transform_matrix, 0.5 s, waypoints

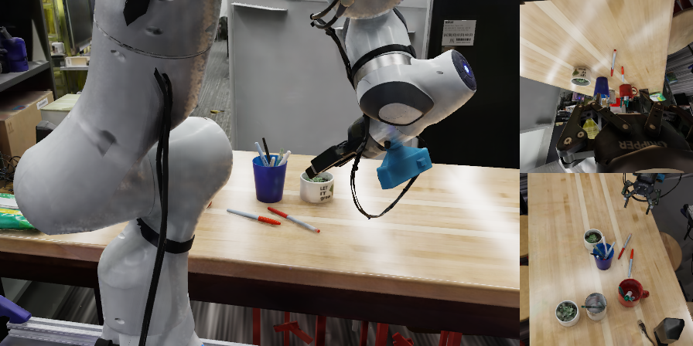R 417 -211 148, 43 60 -68, -81 59 1, 87. Camera -527 -234 529, 91 14 -38, 16 -99 0
matrix: -0.405 -0.806 0.432 0.417 -0.543 0.592 0.596 -0.211 -0.736 0.006 -0.677 0.148; gripper: 0.087

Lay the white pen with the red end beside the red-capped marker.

done
